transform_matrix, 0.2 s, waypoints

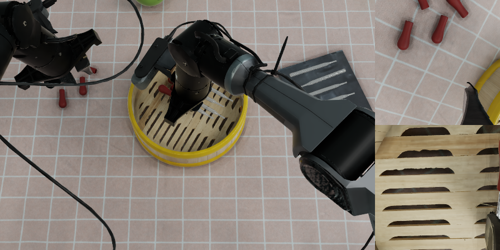R 333 11 43, 2 7 -100, 84 -55 -1, 5. L 361 197 130, 17 -21 -96, 40 -88 26, 28. Camera -14 6 865, 35 1 -94, -3 -100 -2
right matrix: 0.549 0.836 0.025 0.333 0.833 -0.549 0.065 0.011 0.068 -0.015 -0.998 0.043; gripper: 0.005
left matrix: 0.900 0.400 0.170 0.361 0.430 -0.878 -0.209 0.197 0.065 0.262 -0.963 0.130; gripper: 0.028

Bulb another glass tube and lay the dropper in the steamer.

right matrix: 0.555 0.831 0.032 0.336 0.829 -0.556 0.057 0.011 0.065 -0.005 -0.998 0.047; gripper: 0.000
left matrix: 0.989 0.144 0.027 0.381 0.145 -0.989 -0.018 0.217 0.024 0.022 -0.999 0.075; gripper: 0.029
